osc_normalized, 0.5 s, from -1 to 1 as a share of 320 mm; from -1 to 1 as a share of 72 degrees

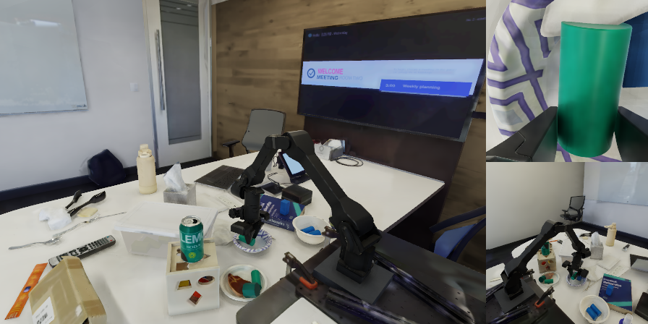R 387 -30 44, -10 10 -99, 23 -97 -12, 25. Camera -179 566 636, 68 -65 -33, -68 -73 4

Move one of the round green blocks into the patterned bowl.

[0.002, -0.001, -0.021, 0.000, 0.000, 0.000, 1.00]
